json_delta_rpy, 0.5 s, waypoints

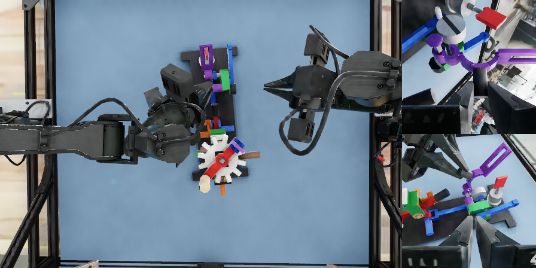R 83 -120 188, 16 79 -59, 98 -18 2, 3. L 87 5 149, 60 -65 -46, 64 5 77, 14. Camera 4 2 697, -2 3 -100, 0 -100 -3

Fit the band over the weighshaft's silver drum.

{"right": {"position": {"x": -0.3, "y": 0.1, "z": -0.4}, "rotation": {"roll": 0.0, "pitch": 0.0, "yaw": -0.1}, "grip": 0.03}, "left": {"position": {"x": -0.1, "y": -1.8, "z": -7.3}, "rotation": {"roll": -0.8, "pitch": 0.7, "yaw": 0.1}, "grip": 0.00}}
